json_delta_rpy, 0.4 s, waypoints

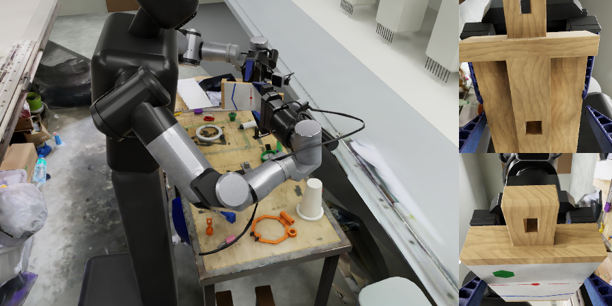R 310 53 298, -26 97 0, 0 0 -100, 92. L 290 69 300, -25 -97 0, 0 0 100, 100. Camera 113 -981 905, 9 78 -62, 99 -12 0

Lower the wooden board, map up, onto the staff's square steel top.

{"right": {"position": {"x": 0.3, "y": 0.1, "z": 0.0}, "rotation": {"roll": 0.0, "pitch": 0.0, "yaw": -0.1}, "grip": 0.49}, "left": {"position": {"x": 12.0, "y": 48.5, "z": -1.5}, "rotation": {"roll": 0.3, "pitch": 0.0, "yaw": -0.2}}}
